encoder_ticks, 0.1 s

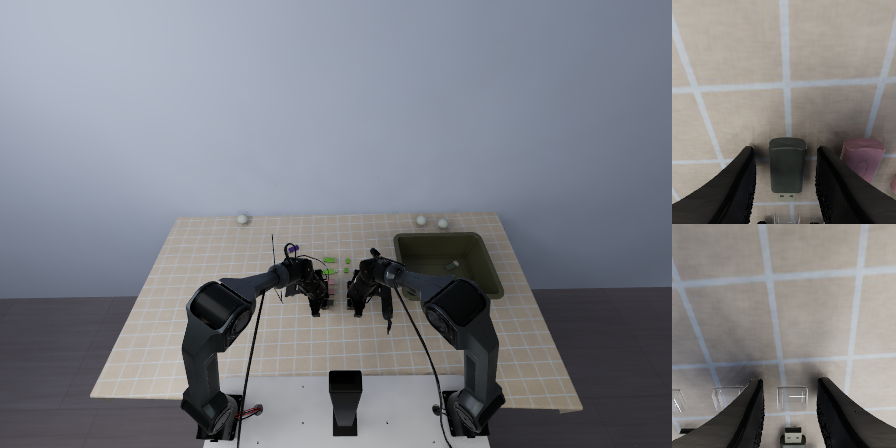R joints 35 115 -68 20 41 113, 290 -35 15, 1 26 -97, -100 4 0, 32. L joints -30 113 -65 -22 40 -104, 291 50 15, -2 -28 -96, 100 -3 -1, 32. Camera -70 9 866, 62 0 -78, -1 -100 -1
2449,3359,1276,2278,2511,3337,32,1702,3330,1304,1792,2499,862,32

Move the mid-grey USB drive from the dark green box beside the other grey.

2446,3341,1272,2269,2532,3341,34,1704,3322,1301,1797,2510,857,34
